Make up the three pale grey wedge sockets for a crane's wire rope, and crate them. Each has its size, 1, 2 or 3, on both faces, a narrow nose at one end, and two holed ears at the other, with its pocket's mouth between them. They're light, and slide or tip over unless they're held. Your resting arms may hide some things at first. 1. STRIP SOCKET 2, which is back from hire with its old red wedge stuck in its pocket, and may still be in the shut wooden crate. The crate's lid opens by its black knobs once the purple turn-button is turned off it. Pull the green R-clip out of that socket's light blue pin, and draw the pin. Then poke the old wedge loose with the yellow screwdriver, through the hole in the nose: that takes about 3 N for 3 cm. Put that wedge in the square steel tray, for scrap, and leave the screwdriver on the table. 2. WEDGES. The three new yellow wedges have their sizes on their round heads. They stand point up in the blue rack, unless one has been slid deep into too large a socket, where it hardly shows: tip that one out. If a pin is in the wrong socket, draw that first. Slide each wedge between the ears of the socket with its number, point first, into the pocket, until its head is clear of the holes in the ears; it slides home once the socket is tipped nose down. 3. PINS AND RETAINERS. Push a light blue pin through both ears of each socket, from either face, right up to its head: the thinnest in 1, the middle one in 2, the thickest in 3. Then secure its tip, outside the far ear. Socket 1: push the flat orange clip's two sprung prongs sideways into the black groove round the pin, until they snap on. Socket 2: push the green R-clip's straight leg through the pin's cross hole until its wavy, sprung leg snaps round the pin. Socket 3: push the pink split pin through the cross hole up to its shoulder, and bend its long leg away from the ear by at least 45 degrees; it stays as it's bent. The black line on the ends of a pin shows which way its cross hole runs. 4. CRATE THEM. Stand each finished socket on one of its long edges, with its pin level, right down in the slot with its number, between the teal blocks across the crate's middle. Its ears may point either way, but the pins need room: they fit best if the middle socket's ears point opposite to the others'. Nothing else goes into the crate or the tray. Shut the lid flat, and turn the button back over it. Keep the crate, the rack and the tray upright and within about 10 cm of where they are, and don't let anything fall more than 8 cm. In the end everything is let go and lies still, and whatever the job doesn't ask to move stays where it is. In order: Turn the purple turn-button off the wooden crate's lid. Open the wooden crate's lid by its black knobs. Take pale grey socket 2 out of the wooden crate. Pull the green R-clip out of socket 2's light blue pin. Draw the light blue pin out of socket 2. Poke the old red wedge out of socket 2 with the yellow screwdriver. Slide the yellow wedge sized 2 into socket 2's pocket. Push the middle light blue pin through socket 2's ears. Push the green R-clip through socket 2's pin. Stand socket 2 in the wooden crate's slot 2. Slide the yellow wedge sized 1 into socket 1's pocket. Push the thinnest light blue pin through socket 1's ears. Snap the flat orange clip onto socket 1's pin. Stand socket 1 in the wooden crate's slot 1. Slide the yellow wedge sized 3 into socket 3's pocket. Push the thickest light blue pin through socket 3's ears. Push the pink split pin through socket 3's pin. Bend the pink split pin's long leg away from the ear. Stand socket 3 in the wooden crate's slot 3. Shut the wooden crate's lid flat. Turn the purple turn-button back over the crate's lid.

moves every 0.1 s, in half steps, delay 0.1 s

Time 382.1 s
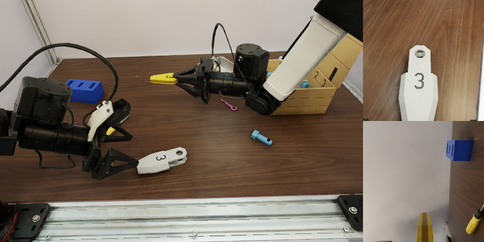C542 R488580385403500526500600502012 L467596337578557525531498405077

L485520496503500506500
L489516495
L494510497
L498504498
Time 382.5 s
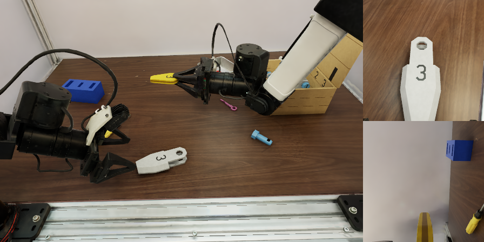C542 R488580385403500526500600502012 L465598337577559526532500405077

hold
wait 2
L513502505500500498500
L527504507502500496500
L550518516
